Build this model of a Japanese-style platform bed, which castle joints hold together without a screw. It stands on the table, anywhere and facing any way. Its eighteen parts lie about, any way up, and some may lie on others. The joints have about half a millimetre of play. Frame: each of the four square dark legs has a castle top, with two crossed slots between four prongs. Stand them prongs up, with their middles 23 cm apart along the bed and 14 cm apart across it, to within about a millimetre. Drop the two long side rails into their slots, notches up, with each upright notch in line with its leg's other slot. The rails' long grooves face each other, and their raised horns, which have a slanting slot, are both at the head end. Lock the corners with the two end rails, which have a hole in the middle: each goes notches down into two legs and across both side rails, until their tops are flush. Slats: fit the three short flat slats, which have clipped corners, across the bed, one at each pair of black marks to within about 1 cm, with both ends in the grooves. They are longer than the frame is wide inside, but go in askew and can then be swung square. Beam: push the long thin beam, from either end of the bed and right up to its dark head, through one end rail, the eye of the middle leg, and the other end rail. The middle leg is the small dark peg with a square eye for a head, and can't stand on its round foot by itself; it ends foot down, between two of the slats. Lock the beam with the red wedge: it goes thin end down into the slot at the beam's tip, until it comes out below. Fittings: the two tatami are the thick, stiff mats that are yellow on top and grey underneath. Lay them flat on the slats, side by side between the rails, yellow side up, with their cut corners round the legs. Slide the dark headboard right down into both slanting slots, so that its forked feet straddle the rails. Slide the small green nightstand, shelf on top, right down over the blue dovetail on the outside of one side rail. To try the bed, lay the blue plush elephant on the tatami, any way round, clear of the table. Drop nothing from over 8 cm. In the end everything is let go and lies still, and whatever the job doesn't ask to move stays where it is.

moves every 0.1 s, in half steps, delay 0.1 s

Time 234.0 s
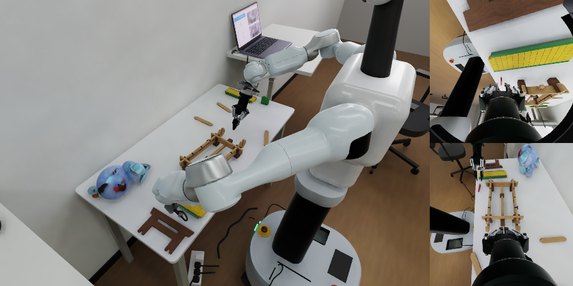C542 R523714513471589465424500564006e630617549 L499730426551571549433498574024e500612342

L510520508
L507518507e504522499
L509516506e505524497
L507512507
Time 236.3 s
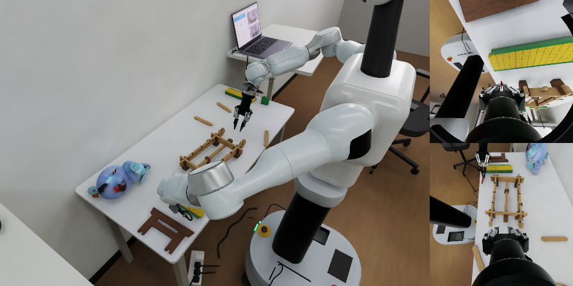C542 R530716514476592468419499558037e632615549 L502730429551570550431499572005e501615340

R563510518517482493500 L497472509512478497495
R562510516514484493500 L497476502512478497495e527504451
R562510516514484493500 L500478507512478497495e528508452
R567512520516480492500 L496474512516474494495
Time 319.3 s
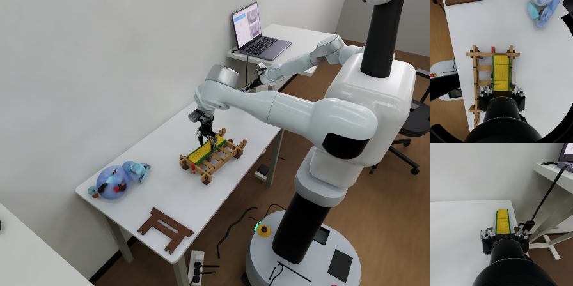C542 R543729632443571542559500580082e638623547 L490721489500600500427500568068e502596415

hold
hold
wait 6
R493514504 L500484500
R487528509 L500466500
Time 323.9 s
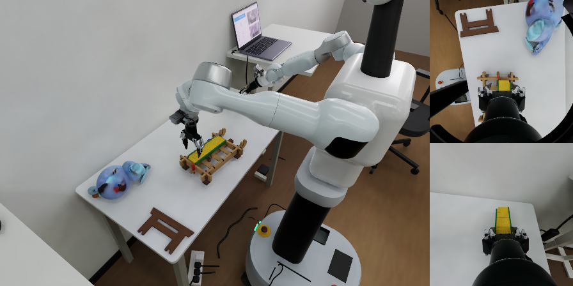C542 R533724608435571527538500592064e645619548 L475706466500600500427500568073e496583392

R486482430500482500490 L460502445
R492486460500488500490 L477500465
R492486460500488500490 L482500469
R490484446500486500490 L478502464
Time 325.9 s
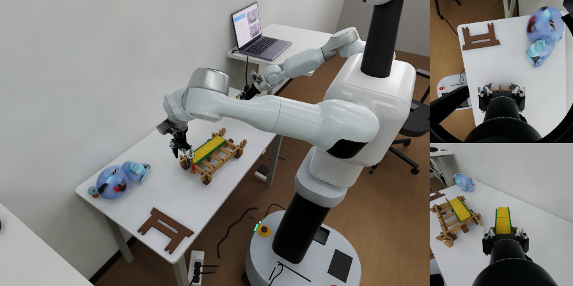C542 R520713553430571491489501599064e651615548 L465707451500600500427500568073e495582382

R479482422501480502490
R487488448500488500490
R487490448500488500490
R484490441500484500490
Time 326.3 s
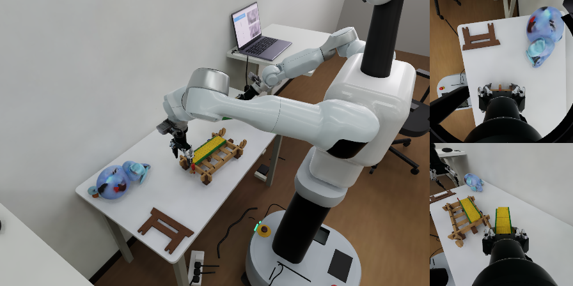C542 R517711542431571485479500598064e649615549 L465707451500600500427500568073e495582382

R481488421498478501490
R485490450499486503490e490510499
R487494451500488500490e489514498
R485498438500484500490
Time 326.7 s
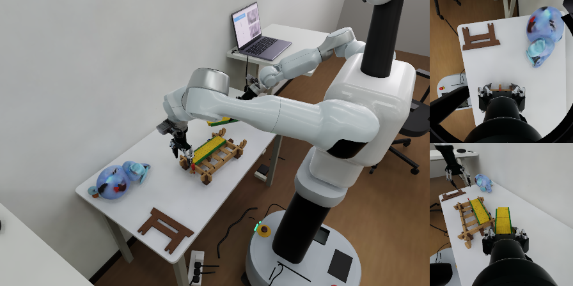C542 R515709532433571478469500595064e647615549 L465707451500600500427500568073e495582382

R480496417498480501490
R486496447498488501490
R487496448500486500490
R486498440500482500490
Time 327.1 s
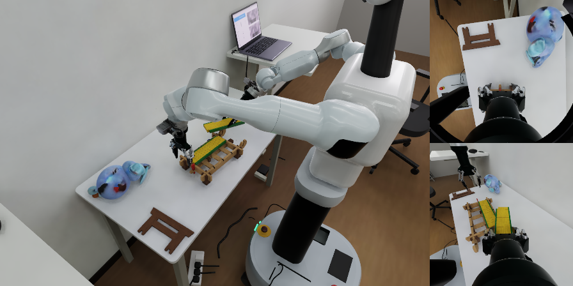C542 R512709519436571471459501591064e642617549 L465707451500600500427500568073e495582382

R479496422500480500490
R486496447501488502490
R486496444499486503490e479514497
R485498438500484500490
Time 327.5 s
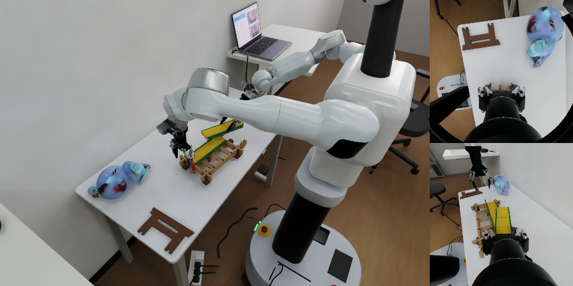C542 R509708508439571464449500586064e636618549 L465707451500600500427500568073e495582382

R482498423500480500490
R484494448498486501490
R485494450498488501490
R483498442500484500490
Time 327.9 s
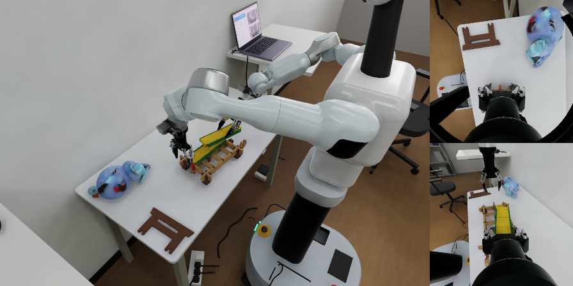C542 R507708497444571458441501580064e631620548 L465707451500600500427500568073e495582382

R482498423500480500490
R485496450501488502490
R487500448501486502490
R487506441500482500490
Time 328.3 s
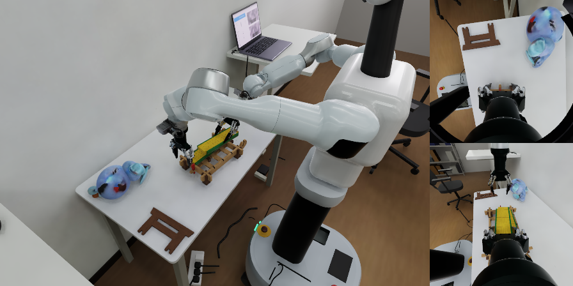C542 R504708486448571452433500574064e623622547 L465707451500600500427500568073e495582382

R483506432500480500490e454520485
R485504452500486500490e468518488
R491516472
R496528491
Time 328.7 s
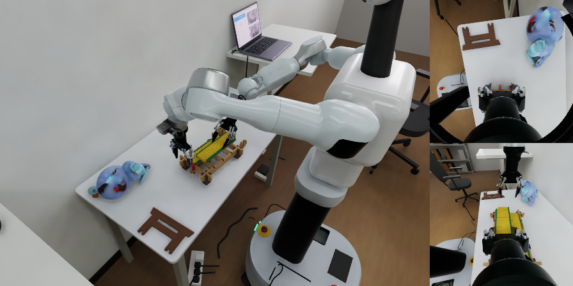C542 R502709476454571447425501566064e617624544 L465707451500600500427500568073e495582382

R501532497
R501528497
R501524497
R501520497
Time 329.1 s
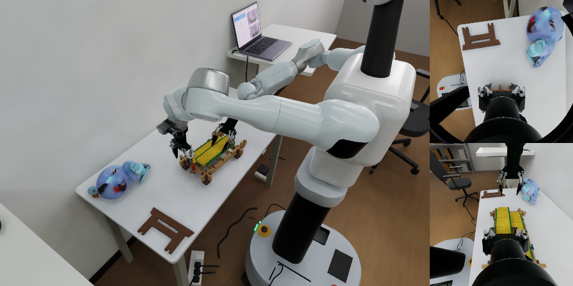C542 R501714475454571447425501566064e615626543 L465707451500600500427500568073e495582382

R502518499
R502518499
R500518500
R502514499
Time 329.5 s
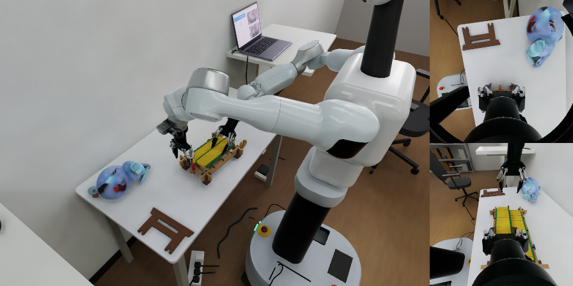C542 R501717474454571447425501566064e614628543 L465707451500600500427500568073e495582382

R500506500
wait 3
R500502500
hold
R501506502
R501506502
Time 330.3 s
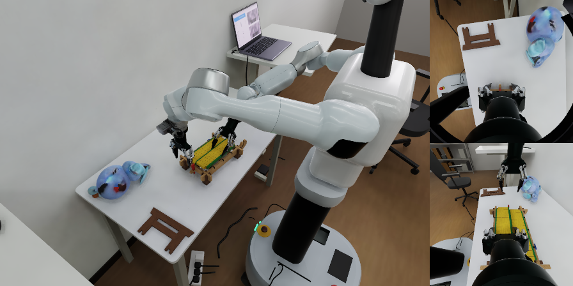C542 R501718474454571447425501566064e614628542 L465707451500600500427500568073e495582382

R500508500
R501508497
R502508499
R502508499
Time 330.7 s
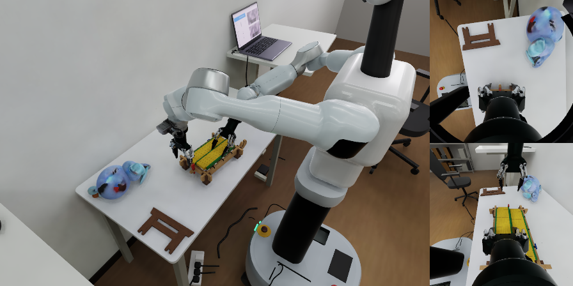C542 R501720474454571447425501566064e614629542 L465707451500600500427500568073e495582382

R500506500
hold
hold
hold
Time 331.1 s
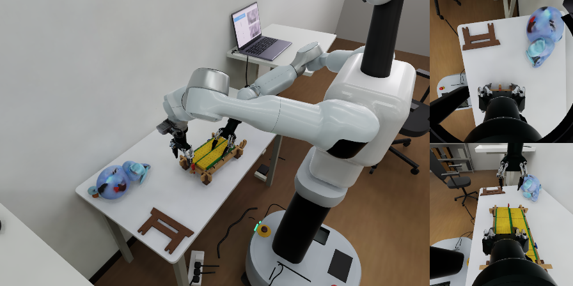C542 R501721475454571447425501566064e614629542 L465707451500600500427500568073e495582382

R502500499500500500514
R502500499502500499510
R500500500502500499509
hold
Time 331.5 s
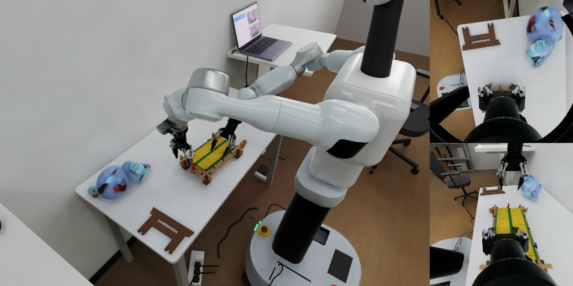C542 R501721475454571447425501566073e614629542 L465707451500600500427500568073e495582382

hold
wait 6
R511476512 L521492505509508506500
R521452524 L543482510518514512500
R518448531 L549482505517514508500
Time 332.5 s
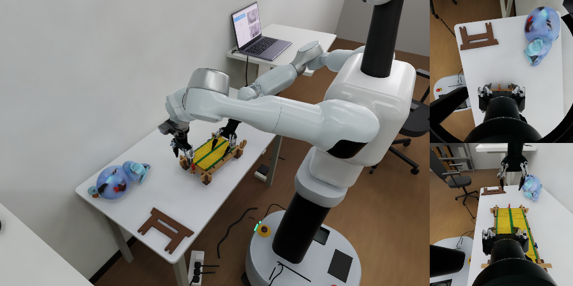C542 R502720474455572447425501566073e614629542 L465706452497600502428496569073e495581381

R521466549498510501488 L548482506518512505500
R531482561497518502488 L544482509519512507500
R539490573497522499491 L551482507521512505500
R530496548497514499500 L535488505514508503500
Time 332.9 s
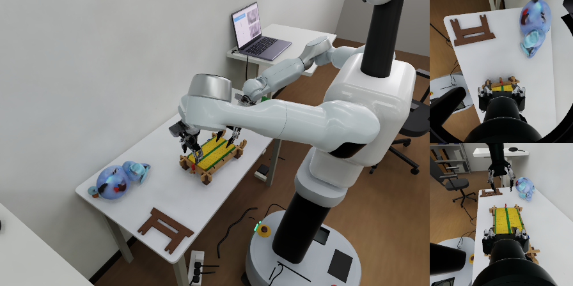C542 R508712484451571450429501571063e625624546 L475702453491598518436481574073e496578367

R526496550498514501500e554504505 L531488503514506500500
R531496556497516499500 L534484508520508501500
R541500571497520499500 L543482507523510502500
R527500551497514499500 L532488505514506500500
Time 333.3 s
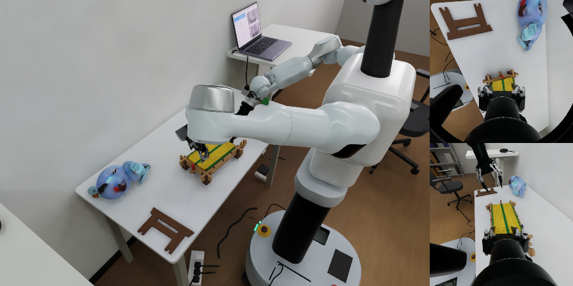C542 R514711493446570453437503577062e635623547 L481699455491595531441470575073e497578357

R529500550497514499500 L531490503514504500500
R532498558497516499500 L532486508522504500500e512496461
R541500571497520499500 L541486504523506499500e515498454
R529500550498514501500 L528492498513504498500
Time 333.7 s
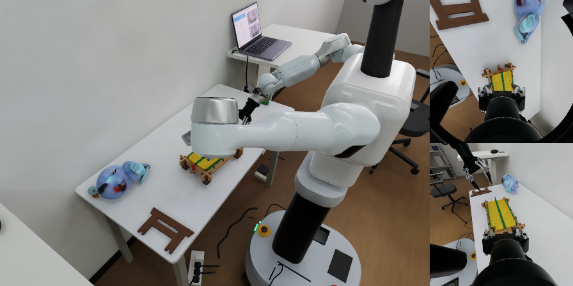C542 R519711502443570457443504582062e644622548 L487697456492590542443461572073e499579350

R529502550497514499500 L527492501515502497500
R533502557497516499500 L529486507522502497500
R539504573497520499500e557496491 L537488502523502494500e515510458
R529502550499514498500e540500492 L526496499514500496500e509496482
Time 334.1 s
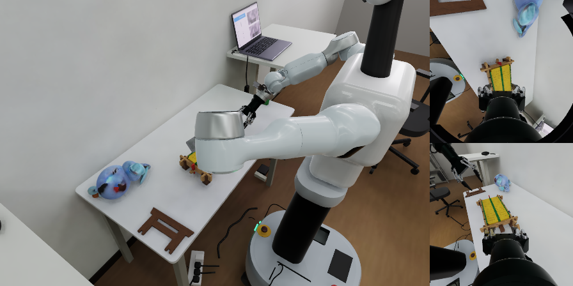C542 R526711514438569462453506588062e653619547 L493694457494582556445451567073e502581341

R530504548497514499500 L523492502515500497500
R535504556497516499500 L527488504521500495500
R544506572497520499500 L534490501523500494500
R528504553500514500500 L523496499514500496500
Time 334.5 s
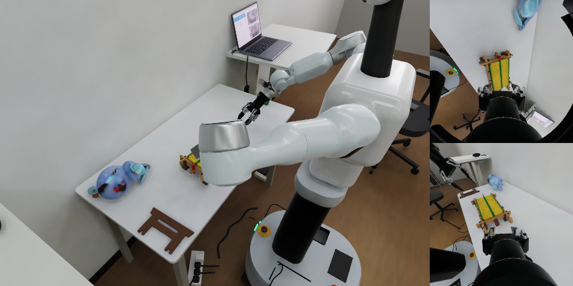C542 R531712521435568466460508591062e660618546 L498692458496575566444444561073e504582336

R530504555499514498500 L524496500514498493500e507500488
R533502560497516499500 L525490505520498494500e507502486
R541504576497520499500 L532492500522498493500
R530504552499514498500 L521496498514498496500
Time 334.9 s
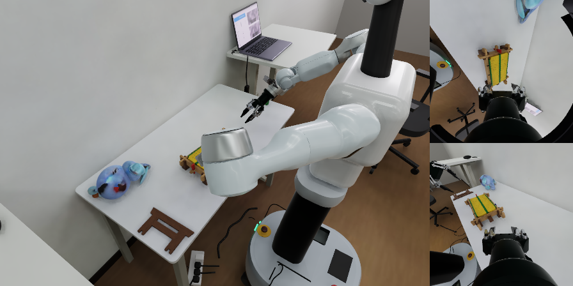C542 R537712533432568473471509595062e666616544 L503689460499564577441438551073e506585332

R530504552499514498500 L521498498513496494500
R533502560498516501500 L525490505520496494500e503508493
R543506575498520501500 L531492503523496492500e501510497
R533506553499514498500 L522500497513498494500
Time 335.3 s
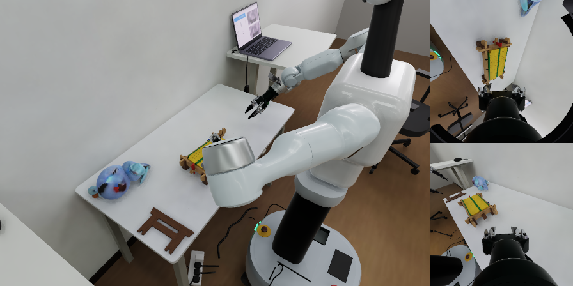C542 R543713543429567478480511597062e671613543 L508687460499553585437434541073e507587329

R532506551499514498500 L509504496
R535502559497516499500
R545504574499520498500 Le494484516
R530504552499514498500 Le492480520
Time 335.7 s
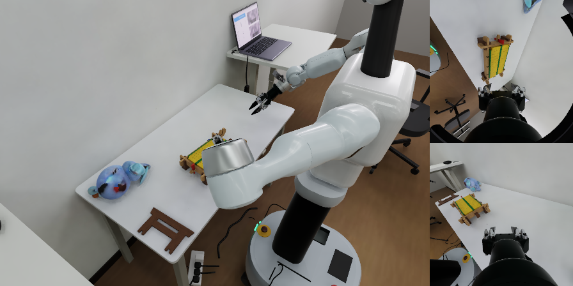C542 R548713552428567483489513599062e674612542 L510687460499550586436434538073e507588329

R531504549499512498500e518500491
R535504559497516499500e518500491
R548508571497520499500
R537510548499514498500 Le491478523
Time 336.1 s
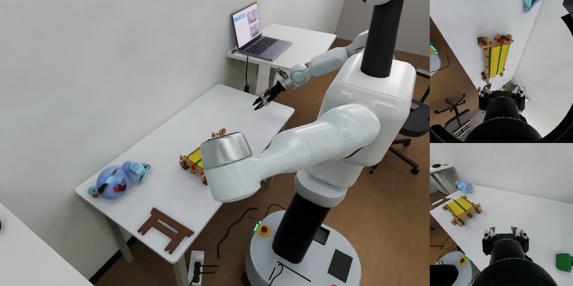C542 R555713564427567490500514599062e678611540 L510687460500550586436434538073e506586331

R532504551499514498500 Le489474527
R533502560497516499500
R543502575497518499500
R532502551500512500500
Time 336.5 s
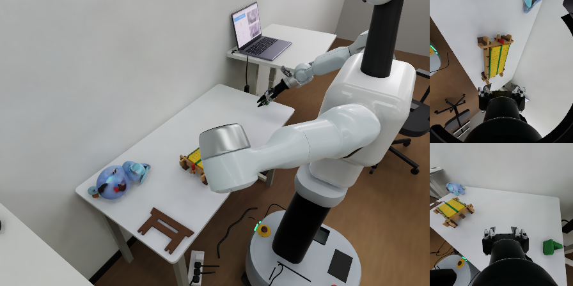C542 R561715574426568496510516598062e679609540 L510687460499550586436434538073e505583333

R531502549500514500500 Le492478524
R535504559497518499500 Le490476528
R545506574499520498500
R532504548499512498500
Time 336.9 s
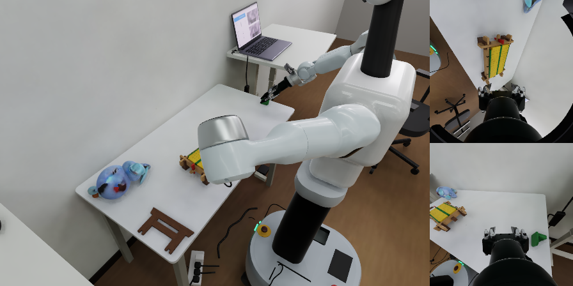C542 R567715584426568503520518596062e680609539 L510687460500550586436434538073e504581336

R531504546499512498500
R536504558497516499500 Le493480526
R545506571497520499500 Le491476530
R534504547499512498500
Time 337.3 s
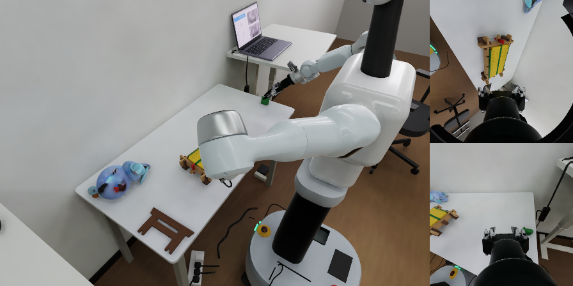C542 R573715594427568509529519594062e681609539 L510687460499550586436434538073e504580338

R533504545499512498500
R533504553497514499500
R537506559499516498500 Le494482523
R528504546499514498500 Le495480528
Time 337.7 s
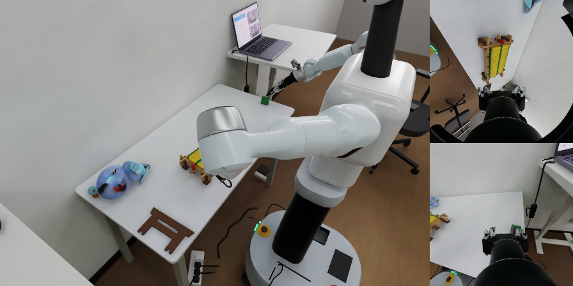C542 R580716604428568514538520590062e680609539 L510687460499550586436434538073e503578339

R520512533497510499500
R515518526498506501500
R511522519500506500500
R509520513 Le497484524
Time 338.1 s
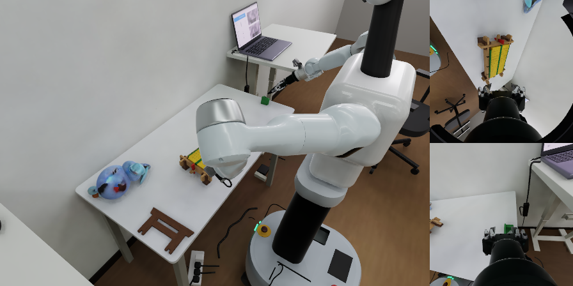C542 R583717610429568518543521588062e679610540 L510687460500550586436434538073e503577342

R508516512 Le495482528
R508512512500504500500
R508512512
R507514510e499516498
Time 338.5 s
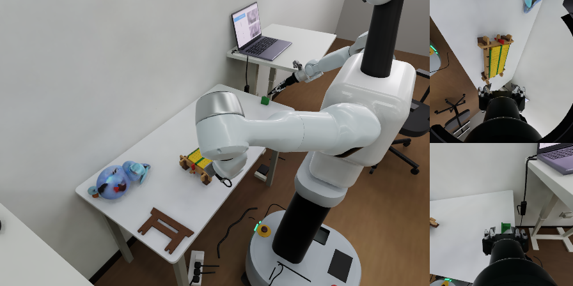C542 R585720612430569520545521587062e678612540 L510687460500550586436434538073e502575345

R507512510498504501500e499516498
R505510504 Le497486521
R504508499 Le496488519
R501500504
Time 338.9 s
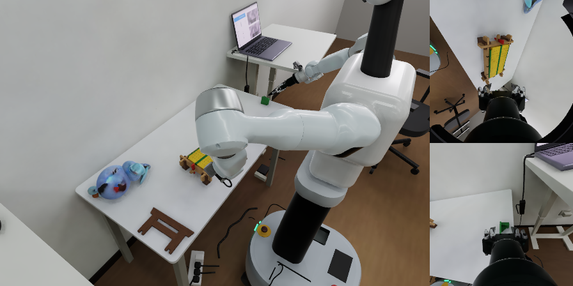C542 R586722613430569520546522586062e678614540 L510687460499550587436434538073e502574346

R501500504
hold
hold
hold
hold
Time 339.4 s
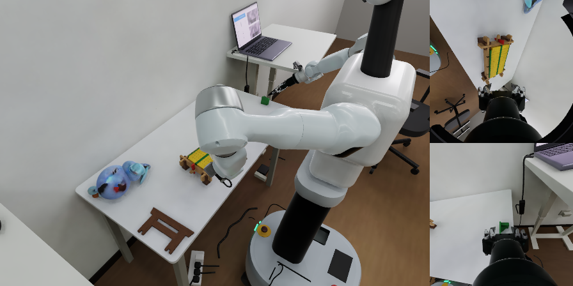C542 R586722614430569520547522586062e678614540 L510687460499550586436434538073e502573347

hold
hold
R492514503
R484526506
R477536501
